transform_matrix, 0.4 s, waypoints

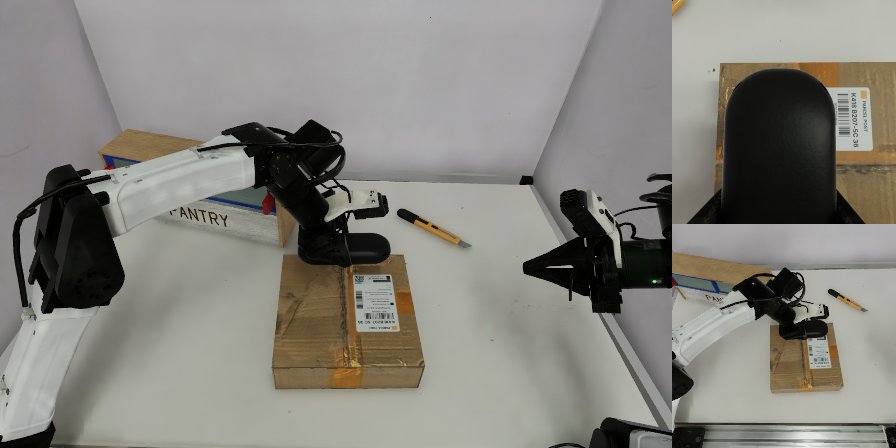R 190 -279 273, 30 85 -43, -94 34 1, 0. L 318 -31 169, 3 -54 -84, -100 -4 -1, 60. Camera -183 -18 678, 74 0 -67, 2 -100 2
right matrix: -0.156 -0.940 0.305 0.190 -0.398 0.342 0.851 -0.279 -0.904 0.011 -0.428 0.273; gripper: 0.000
left matrix: 0.025 -0.999 0.032 0.318 -0.843 -0.038 -0.536 -0.031 0.537 -0.013 -0.844 0.169; gripper: 0.060

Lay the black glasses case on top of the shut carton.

right matrix: -0.152 -0.938 0.311 0.190 -0.398 0.346 0.850 -0.279 -0.905 0.006 -0.426 0.274
left matrix: 0.037 -0.999 0.033 0.322 -0.850 -0.048 -0.525 -0.039 0.526 -0.009 -0.851 0.113; gripper: 0.049
